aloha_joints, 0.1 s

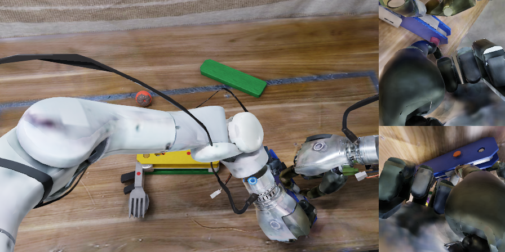R joints -52 -65 -1 -98 -21 52 36, 386 -249 60, -17 19 -97, -73 -68 -1, 0, tips -3 -155 237, -5 -159 236, 5 -144 145, 30 -140 147, 46 -147 132. L joints -36 0 121 -74 116 -8 51, 341 -233 31, 30 -67 -68, -95 -24 -18, 0, tips -37 163 223, -40 169 226, -22 150 141, 1 149 140, 15 160 128. Camera 29 42 881, 57 -9 -82, -15 -99 0
[-0.635, 0.004, 2.112, -1.289, 2.030, -0.145, 0.883, 0.00, -0.037, 0.163, 0.223, -0.040, 0.169, 0.226, -0.022, 0.150, 0.141, 0.001, 0.149, 0.140, 0.015, 0.160, 0.128, -0.900, -1.128, -0.012, -1.710, -0.358, 0.911, 0.623, 0.00, -0.003, -0.155, 0.237, -0.005, -0.159, 0.236, 0.005, -0.144, 0.145, 0.030, -0.140, 0.147, 0.046, -0.147, 0.132]

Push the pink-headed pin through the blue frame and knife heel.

[-0.683, 0.038, 2.106, -1.364, 2.009, -0.173, 0.882, 0.00, -0.038, 0.162, 0.223, -0.040, 0.169, 0.226, -0.022, 0.150, 0.141, 0.001, 0.149, 0.140, 0.015, 0.160, 0.128, -0.891, -1.131, -0.025, -1.709, -0.348, 0.912, 0.635, 0.00, -0.003, -0.155, 0.237, -0.005, -0.159, 0.236, 0.005, -0.144, 0.145, 0.030, -0.140, 0.147, 0.046, -0.147, 0.132]
